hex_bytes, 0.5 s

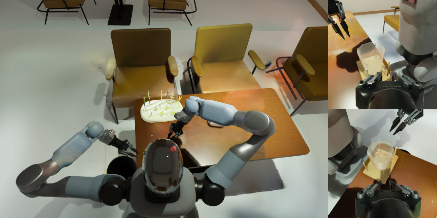R 48 1089 509, -42 86 -29, -57 0 82, 20. L -147 1113 417, 75 60 -26, -33 0 -94, 22. Camera 1234, 1 83 56, 100 -1 0

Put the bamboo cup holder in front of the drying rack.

8017E087A83A7E97A7C927F782484B76F80486DC98
